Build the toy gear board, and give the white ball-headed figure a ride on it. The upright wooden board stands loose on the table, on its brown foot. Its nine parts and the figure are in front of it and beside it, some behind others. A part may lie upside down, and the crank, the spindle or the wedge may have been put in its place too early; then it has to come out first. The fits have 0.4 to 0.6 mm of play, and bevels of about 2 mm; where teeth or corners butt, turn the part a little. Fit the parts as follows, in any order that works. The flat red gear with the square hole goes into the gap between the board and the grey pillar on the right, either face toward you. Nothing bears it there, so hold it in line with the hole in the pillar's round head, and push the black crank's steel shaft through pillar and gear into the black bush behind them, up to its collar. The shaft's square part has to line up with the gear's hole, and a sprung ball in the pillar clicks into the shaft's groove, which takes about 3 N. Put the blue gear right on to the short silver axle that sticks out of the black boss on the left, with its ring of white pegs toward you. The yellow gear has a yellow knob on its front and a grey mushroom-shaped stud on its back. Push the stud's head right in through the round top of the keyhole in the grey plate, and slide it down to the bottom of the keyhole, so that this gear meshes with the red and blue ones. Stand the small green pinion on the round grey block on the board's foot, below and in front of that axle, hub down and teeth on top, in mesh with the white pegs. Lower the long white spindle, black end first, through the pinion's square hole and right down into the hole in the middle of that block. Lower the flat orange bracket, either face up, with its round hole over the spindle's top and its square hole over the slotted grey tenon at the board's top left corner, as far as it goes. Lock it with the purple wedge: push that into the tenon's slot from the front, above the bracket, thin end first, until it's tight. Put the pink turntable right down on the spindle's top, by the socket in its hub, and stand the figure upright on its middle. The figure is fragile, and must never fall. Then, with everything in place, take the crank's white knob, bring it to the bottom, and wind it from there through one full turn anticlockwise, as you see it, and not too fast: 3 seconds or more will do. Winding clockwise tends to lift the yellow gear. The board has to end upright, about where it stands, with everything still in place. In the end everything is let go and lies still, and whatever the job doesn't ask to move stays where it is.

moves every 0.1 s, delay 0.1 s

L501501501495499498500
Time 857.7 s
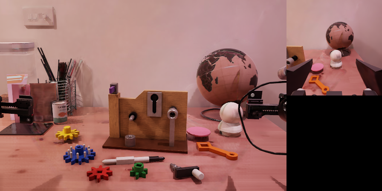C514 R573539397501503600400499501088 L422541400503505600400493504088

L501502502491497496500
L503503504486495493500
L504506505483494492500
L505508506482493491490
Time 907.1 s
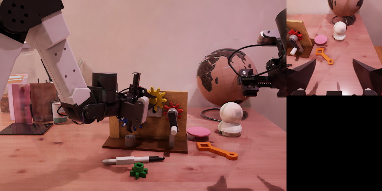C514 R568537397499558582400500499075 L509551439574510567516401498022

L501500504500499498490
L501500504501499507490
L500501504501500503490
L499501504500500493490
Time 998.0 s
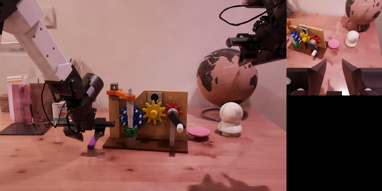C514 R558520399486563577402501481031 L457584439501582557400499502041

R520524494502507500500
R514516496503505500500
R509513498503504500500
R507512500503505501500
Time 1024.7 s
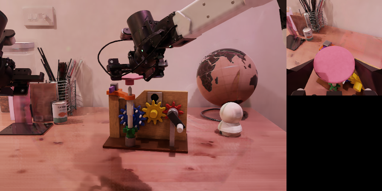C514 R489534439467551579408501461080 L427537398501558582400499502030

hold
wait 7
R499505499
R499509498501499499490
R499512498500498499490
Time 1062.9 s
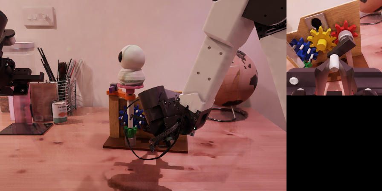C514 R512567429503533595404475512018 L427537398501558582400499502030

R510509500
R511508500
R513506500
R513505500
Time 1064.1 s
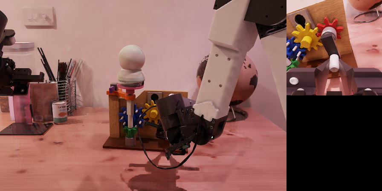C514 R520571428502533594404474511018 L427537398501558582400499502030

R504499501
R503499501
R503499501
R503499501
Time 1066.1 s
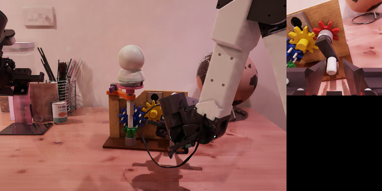C514 R522570429503533594404475512035 L427537398501558582400499502030

hold
hold
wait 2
R500496487
R499492474
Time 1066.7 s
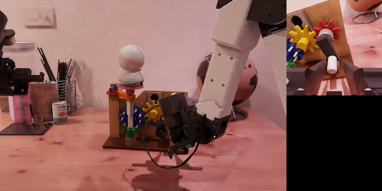C514 R522570428503533594404475511035 L427537398501558582400499502030

R501488466499500499500
R506486466498500498500
R523480468494499494500
R537476471491497491500
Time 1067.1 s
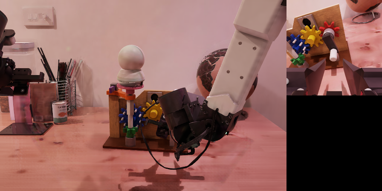C514 R522565416500535594404475509035 L427537398501558582400499502030

R545475475490496489500
R547478477489494488500
R549477479489494488500
R550477481489494488500
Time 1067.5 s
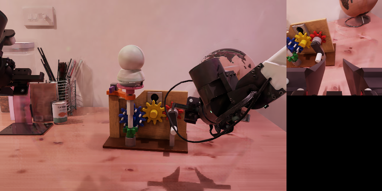C514 R539553406499544590401484507035 L427537398501558582400499502030

R549476482489494488500
R549475483490493489500
R549474483492494492500
R547473484494494494500
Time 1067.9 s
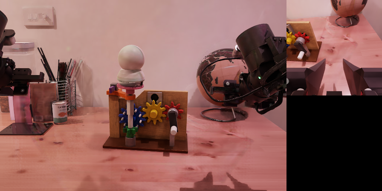C514 R558542400501554584400496504035 L427537398501558582400499502030

R526484490497495496500
R506494495499495497500
R497498498500496499500
R499496500
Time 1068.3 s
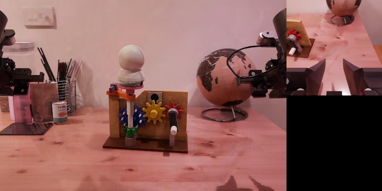C514 R568538397500558581400500501035 L427537398501558582400499502030

R500496500
R500495501
R499496501
R500497501
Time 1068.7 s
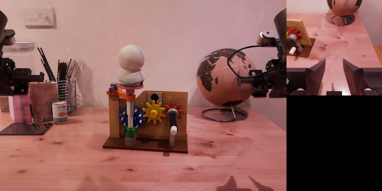C514 R568538396500558581400500500035 L427537398501558582400499502030

R500498501
hold
hold
hold
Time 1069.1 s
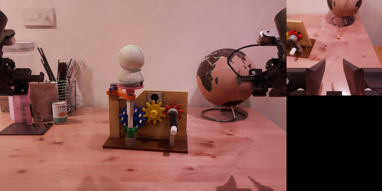C514 R568537397500557582400500500035 L427537398501558582400499502030

hold
hold
hold
hold
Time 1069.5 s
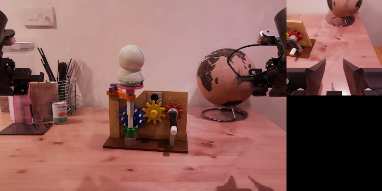C514 R568537397500557582400500500035 L427537398501558582400499502030

hold
hold
hold
hold
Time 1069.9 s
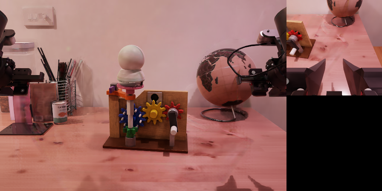C514 R568537397500557582400500500035 L427537398501558582400499502030

hold
hold
hold
hold
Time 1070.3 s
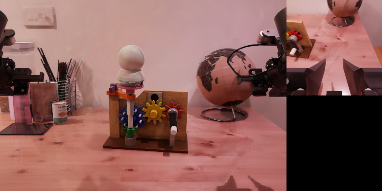C514 R568537397500557582400500500035 L427537398501558582400499502030

done
